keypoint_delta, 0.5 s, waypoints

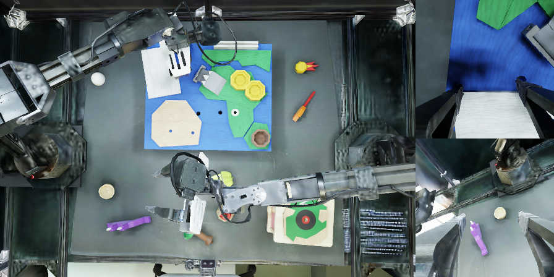R -122 586 -78, -95 31 -2, 10 39 92, 59. L -96 758 258, 5 100 1, 25 0 -97, 59. Camera 861, -2 100 5, 100 2 0

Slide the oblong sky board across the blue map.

R500500500500499499499499499 L485502505511501507483500497
